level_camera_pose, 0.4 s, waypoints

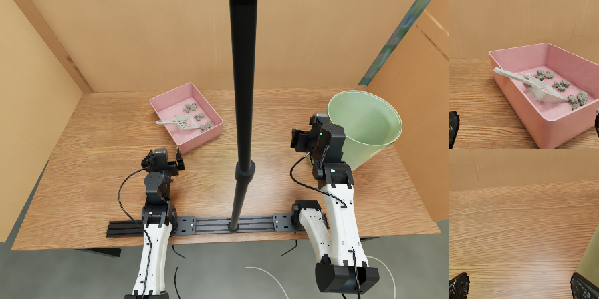R 286 635 456, -4 46 89, 100 8 0, 68. L -226 725 423, -8 7 99, 100 -1 8, 93. Camera 909, 0 86 52, 100 0 0
R571659364496546589600508500068 L443681356492507599600499508093

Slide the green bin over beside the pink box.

R582639369508565576599502487052
